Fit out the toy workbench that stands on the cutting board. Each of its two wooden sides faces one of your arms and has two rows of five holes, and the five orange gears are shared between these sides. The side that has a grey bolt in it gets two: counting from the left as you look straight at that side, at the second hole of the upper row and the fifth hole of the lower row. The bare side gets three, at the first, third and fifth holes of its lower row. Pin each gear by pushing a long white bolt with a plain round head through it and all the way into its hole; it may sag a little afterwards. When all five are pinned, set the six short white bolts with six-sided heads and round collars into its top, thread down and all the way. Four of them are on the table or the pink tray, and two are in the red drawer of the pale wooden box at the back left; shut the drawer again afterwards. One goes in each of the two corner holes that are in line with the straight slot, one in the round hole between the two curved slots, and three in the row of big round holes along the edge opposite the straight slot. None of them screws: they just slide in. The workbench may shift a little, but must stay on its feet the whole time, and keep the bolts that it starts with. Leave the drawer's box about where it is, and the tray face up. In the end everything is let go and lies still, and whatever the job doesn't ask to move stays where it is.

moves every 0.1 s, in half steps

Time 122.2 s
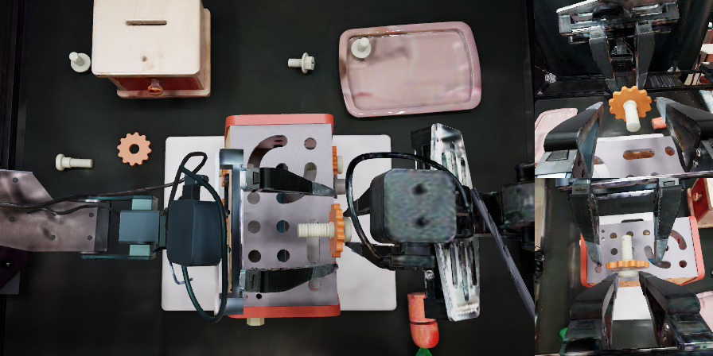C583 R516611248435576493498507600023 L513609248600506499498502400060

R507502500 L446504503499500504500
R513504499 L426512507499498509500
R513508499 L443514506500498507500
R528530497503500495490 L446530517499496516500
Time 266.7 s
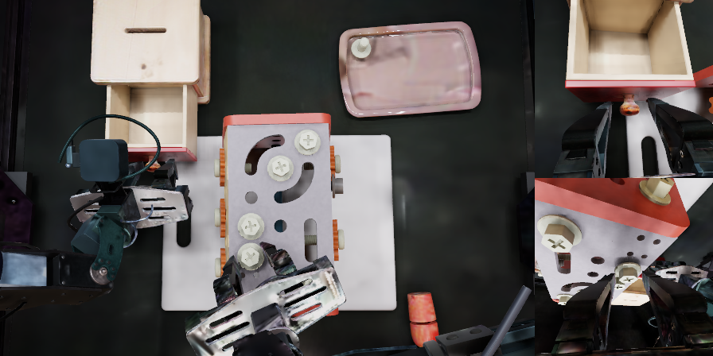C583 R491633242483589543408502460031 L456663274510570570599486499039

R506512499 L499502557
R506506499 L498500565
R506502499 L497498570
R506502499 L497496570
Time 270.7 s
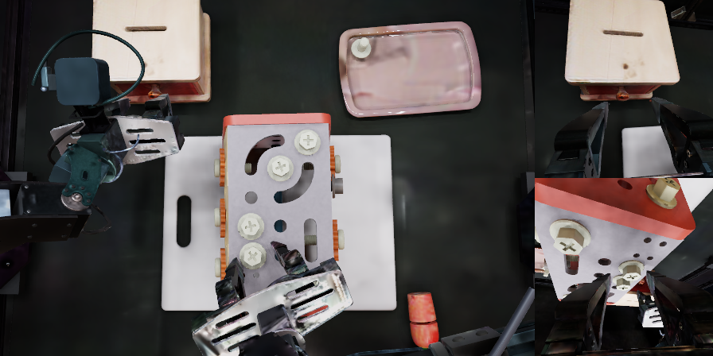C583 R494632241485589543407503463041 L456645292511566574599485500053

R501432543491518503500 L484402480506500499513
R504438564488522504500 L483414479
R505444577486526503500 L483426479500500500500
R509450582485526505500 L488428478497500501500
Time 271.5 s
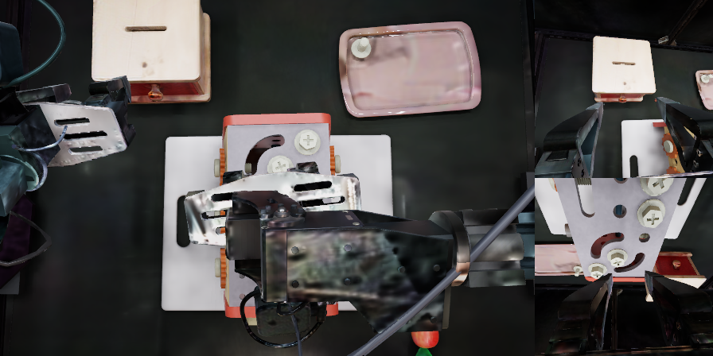C583 R499623264500595530400502491034 L451616287510567574599484501060

R523484582483524504494 L523442468492506505500
R527492580483524504500 L523458472493506503500
R530502579483524504500 L522474476495504504500
R533508578483522504500 L523482479495506504500
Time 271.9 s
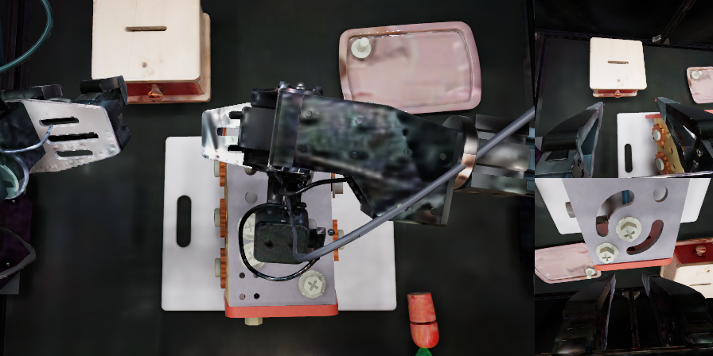C583 R503625278504598520400502506031 L453607284510569571599484501060

R523502553488514504500 L520492484497506505500
R527508551490514505500 L515500488
R529516550487516506500 L514506490
R535524563485520505500 L513506492
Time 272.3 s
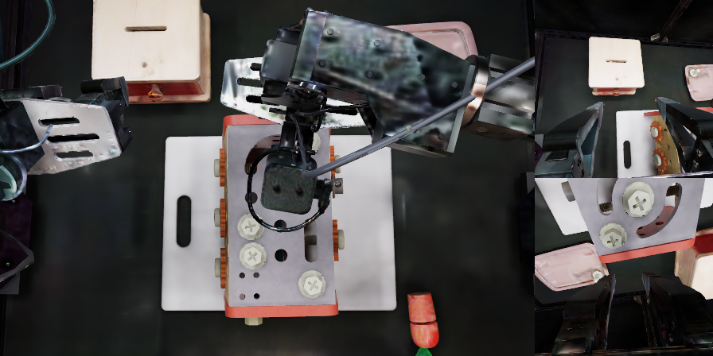C583 R508629286504599511401502516031 L454606283511570570599485500060

R529516555490516505500 L513508492
R529518550490516505500 L511508490
R530524546488518507500 L510506492
R538530556486522507500 L506502494
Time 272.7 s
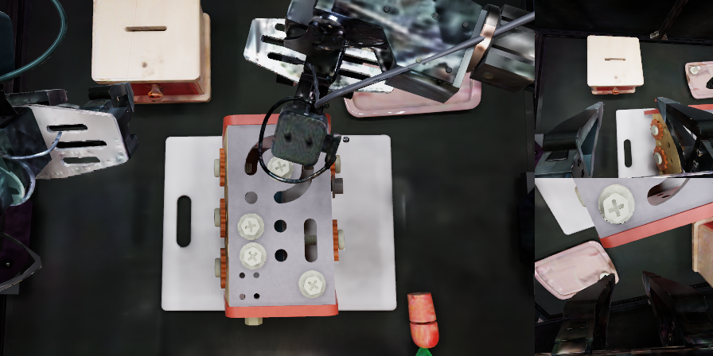C583 R513635295504600503404503526031 L455607282511570570599486499060

R529520547491516506500
R530520546490518508500
R532528542489520510500
R538534551488524511500
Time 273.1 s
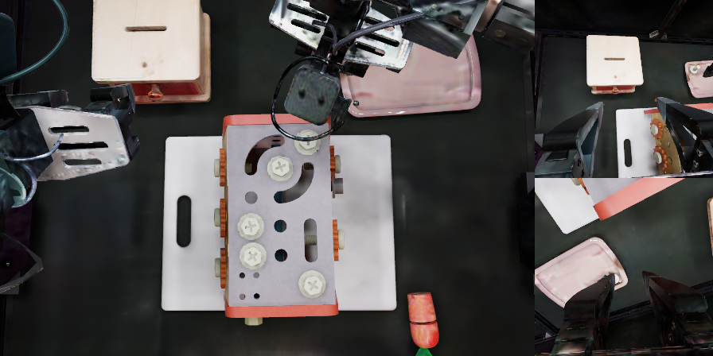C583 R519641302501600496407502538031 L455607282511570570599486499060

R546538558488528511500
R546536558488528511500
R543532552489526510500
R544534550489528510500
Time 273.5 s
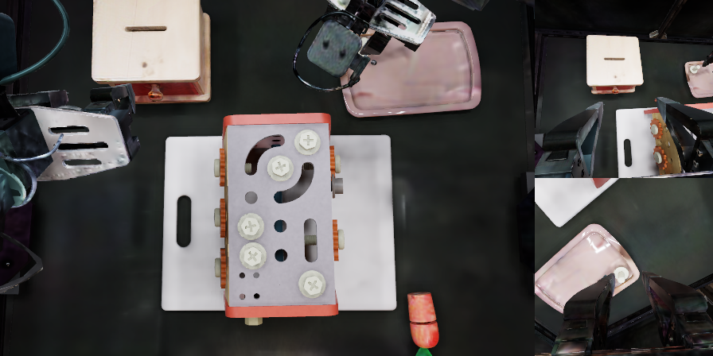C583 R527649312495599489415501553031 L455607282511570570599486499060

R543536544489526510500
R539534539490524508500
R526522529494518506500
R519524519497512505500
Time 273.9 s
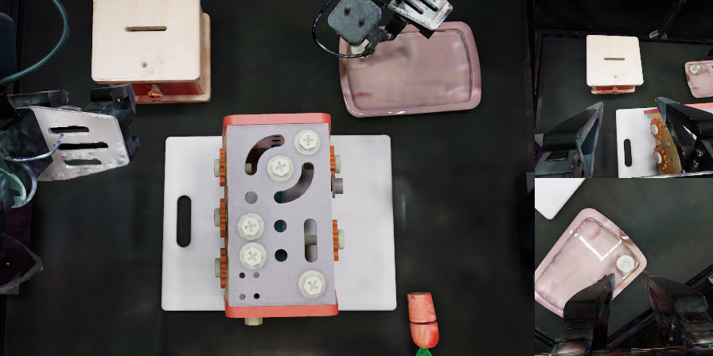C583 R533653318489598486423501564031 L455607282511570570599486498060

R515528514495510504500
R515528514495510504500
R515526514496510502500
R514520511498508503500
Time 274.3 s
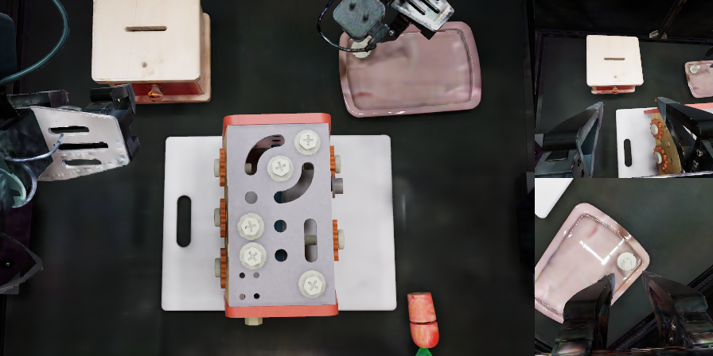C583 R535657320487598485427501568031 L455607282511570570599486498060

R510516511498506503500
R506516506
R504518505
R505522503
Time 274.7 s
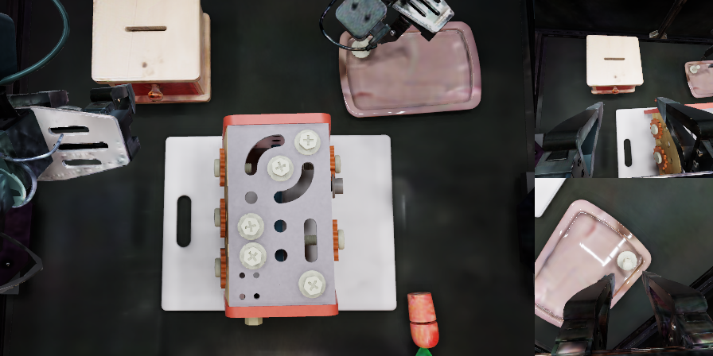C583 R535660321485598484428500569031 L455607282511570570599486498060

R503516502
R502510504
R502506504
R502506504
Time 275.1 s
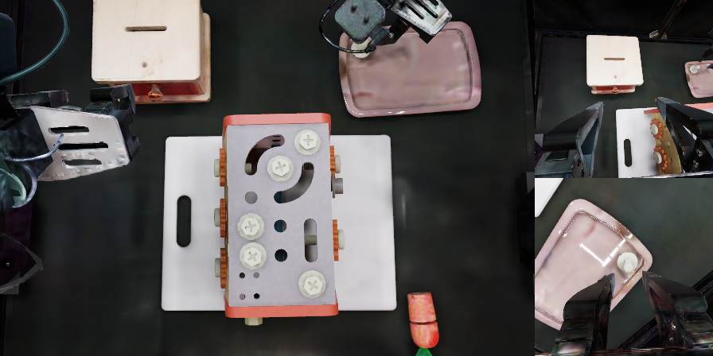C583 R535661320486598484428500569031 L455607282511570570599486498060

R504504505
R502504504
R503502502
R503502502
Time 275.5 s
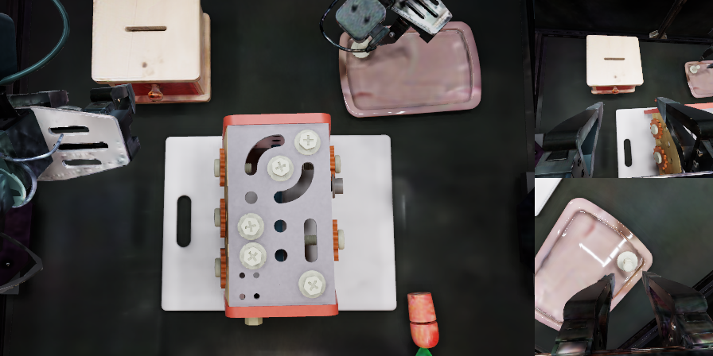C583 R536661321485598484428500569031 L455607282511570570599486498060

hold
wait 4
R497504498
R495506497
R493518496
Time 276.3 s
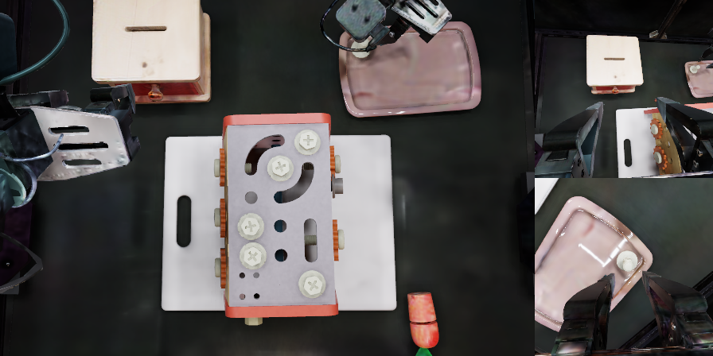C583 R536662321485598484428500570031 L455607282511570570599486498060

R493524493
R491520492
R491518492
R491516492
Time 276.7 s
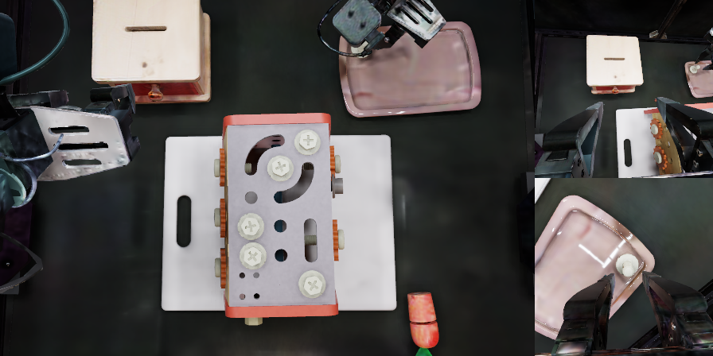C583 R535666321485598484429500570031 L455607282511570570599486498060

R491516492
R493516493
R493512493
R493512493
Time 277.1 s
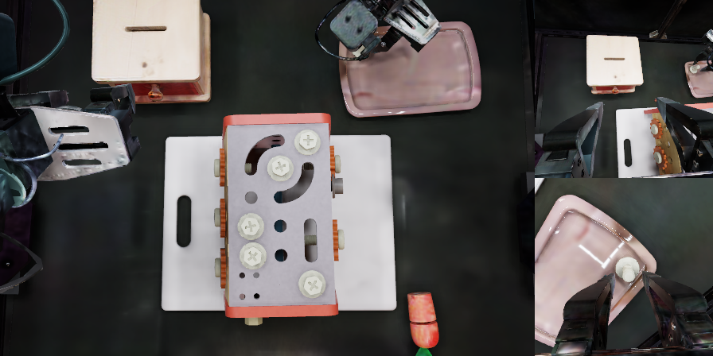C583 R535669321485598484429500570031 L455607282511570570599486498060

R494512491
R492508490
R491502492
R493500493
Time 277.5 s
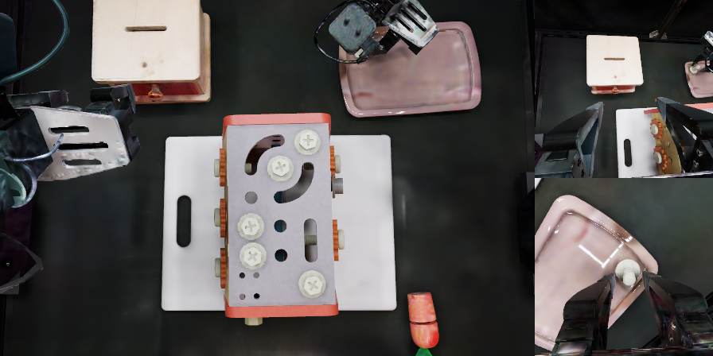C583 R535670320485598484429500570031 L455607282511570570599486498060

R494498494
R494500494500498500469
R494500494500498500469
R494500494500500500483
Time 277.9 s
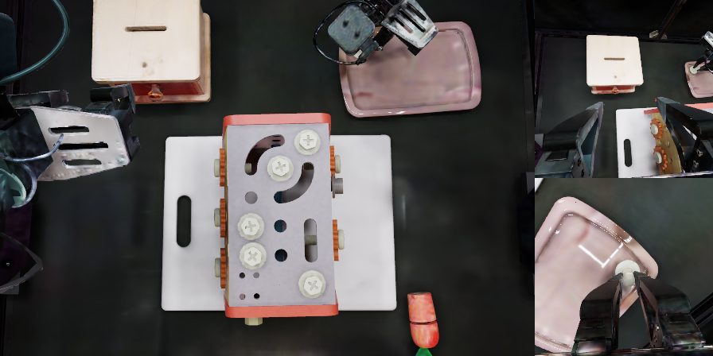C583 R535670320485598484428500570012 L455607282511570570599486498060

R497500498500500500489
R498500499500500500490
R500500500500500500490
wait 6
R500490500 L506500506505498496487
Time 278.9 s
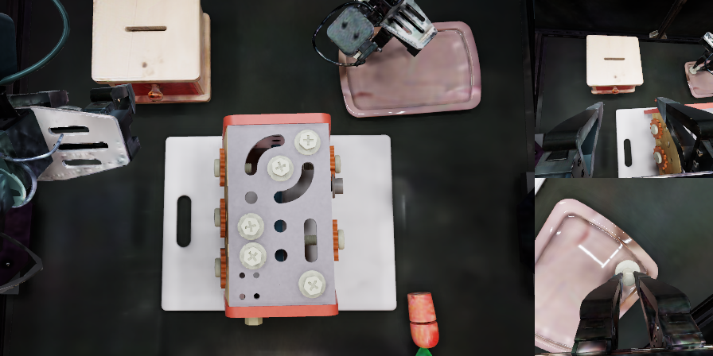C583 R534670320485598484428500570012 L455607282511570570599486499058

R502480501 L511500509510498495487
R494456494496502502490 L522496514521498490492
R488434490493502507490 L530496520530500486500
R475418476487504513490 L535494516533504486500
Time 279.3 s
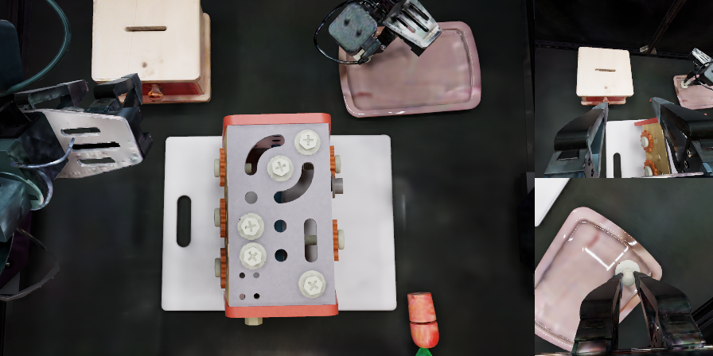C583 R534665316485596478428504570012 L460605284515560579598478497048

R464414467484504518490 L536494514531506485500
R466426468485504519490 L531494508528506487500
R462424466484502521490 L530496505525508488500
R459420464483502522490 L533494500523510486500
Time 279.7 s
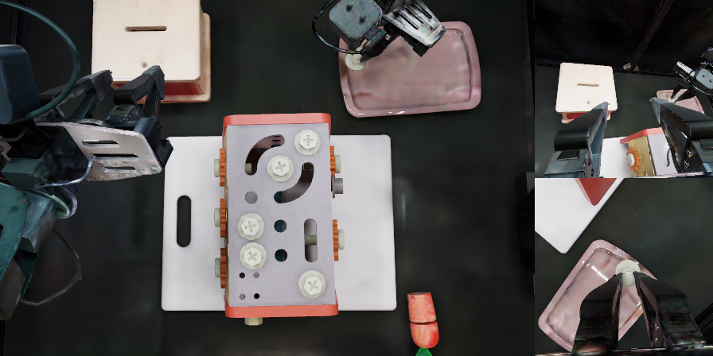C583 R529655309476591467429507571012 L466604286523545586595470490048

R458418461483500522490 L534496498523510486500
R460416462482498524490 L535496494523512486500
R462412463482496524490 L535494490523514486500
R461412465484496525490 L536496485520516487500
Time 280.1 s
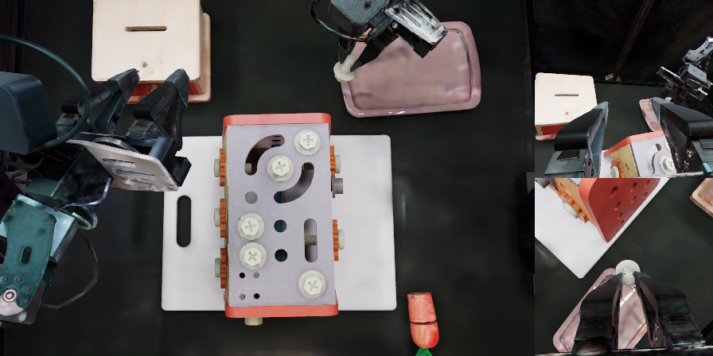C583 R523644302466583456428508569012 L472602285533531589590462479048

R462410466485496526490 L538496482520518487500
R462410463484496528490 L539496477520520487500
R464410467484496528490 L537498476518520488500
R467410467484496528490 L537500469518522488500
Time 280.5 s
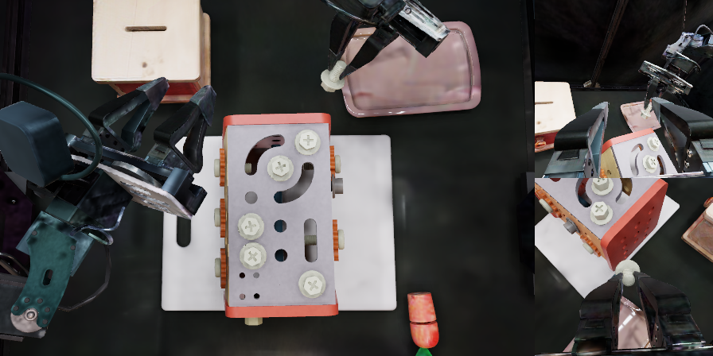C583 R517632295457572446426506567012 L480601281545518587583457465048

R467408467486496529490 L539502466518524488500
R469412470487496527490 L535504465515522488500
R469410468486498529490 L536506459514526490500
R469408468482498531490 L539508451514530490500
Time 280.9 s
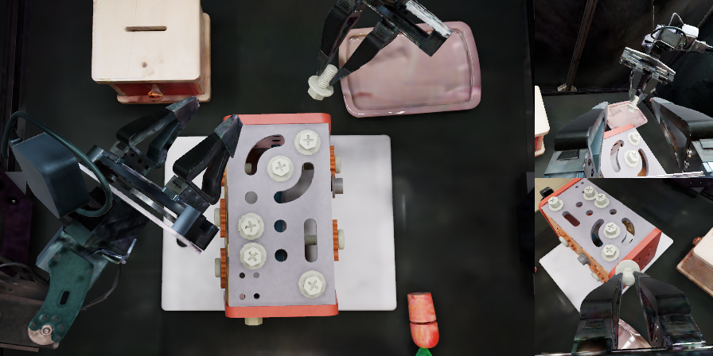C583 R512620289449559438425503566012 L487601274559506581573453450048

R474420474486498529490 L530508457511526490500
R477422473483498527490 L530510457510524492500
R477424473481500529490 L531512460509524494500
R479432477485500523490 L525512469508520495500
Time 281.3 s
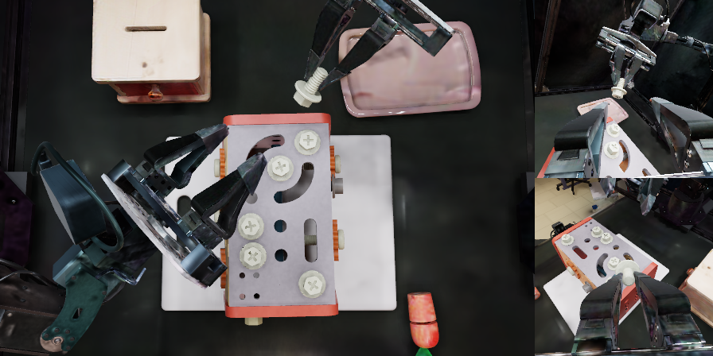C583 R509611284442546432424500565012 L492602268569499572563452439048

R484442477481502521490 L521508485504514498500
R488450478480502520490 L518506502503508499500
R490456479479502517490 L518504509503506499500
R494466487487502513490 L511500512
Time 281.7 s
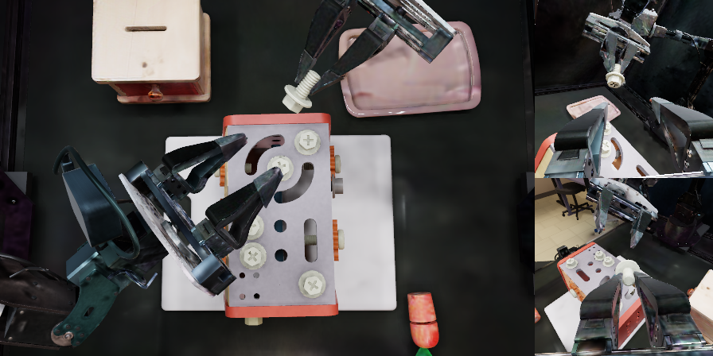C583 R505603281437530428425501566012 L496603266575497566558453433048

R494474487483502511490 L506498516
R495476485479504510490 L505494515
R494478484476504511490 L506494516
R495482490485502509490 L503494514
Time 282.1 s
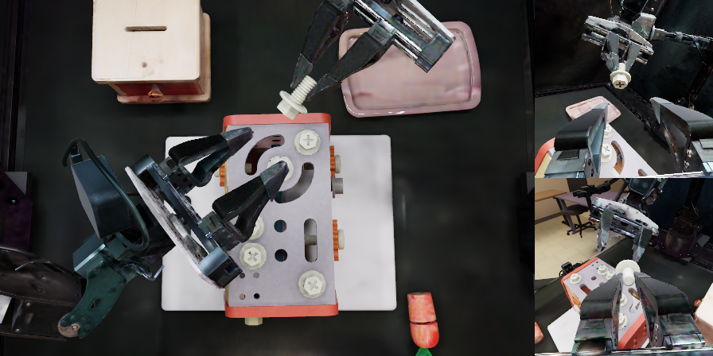C583 R504601279434519427426505567012 L498604267575497566558454432048

R496488488480502509490 L501494510
R496494488471502508490 L500492507
R498498492476502504490 L499492509
R498502496482502502490 L497494508
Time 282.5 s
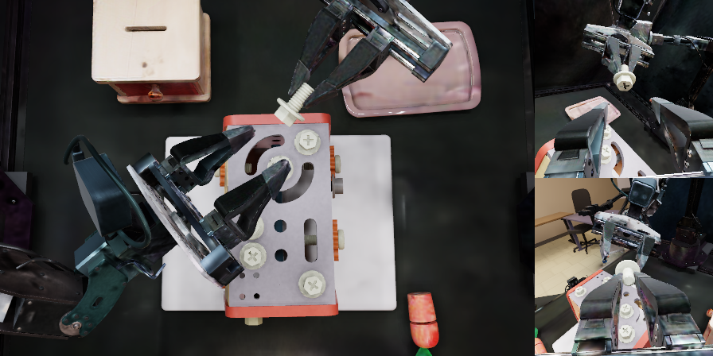C583 R504600277433507426427512567012 L498603267575497566557454433048

R499502497484500502490 L498494506
R499502497489500502490 L498494506
L498496503
L498496503
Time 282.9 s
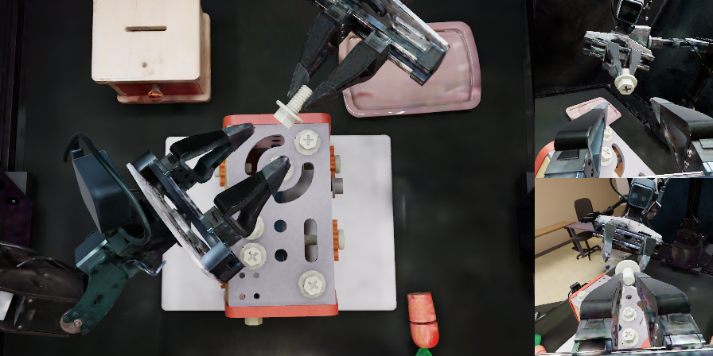C583 R503601277433503426427515567012 L498603268575497566558453433048

hold
hold
hold
hold
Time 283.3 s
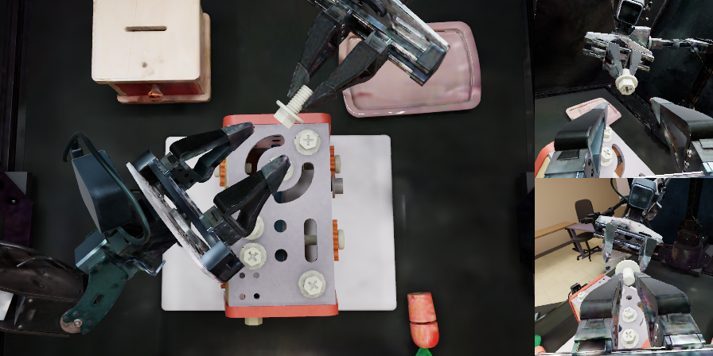C583 R503600276433502426427515567012 L498603268575497567558453433048

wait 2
L502498504
L505496508
L510494514
L513494516500502500500
L511498512
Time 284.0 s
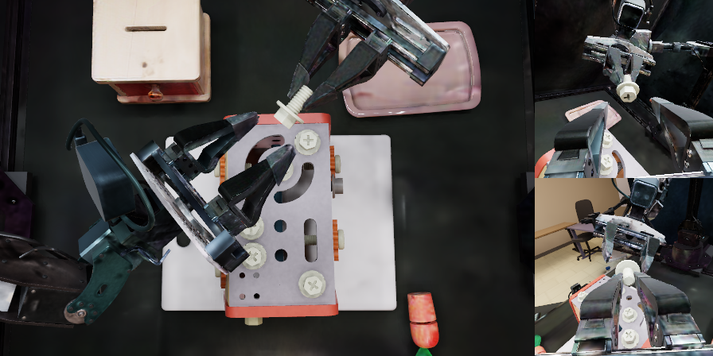C583 R503600276433502426427515567012 L499602271575496567557453433048

L512500510
L513500509
L512502508
L513504509
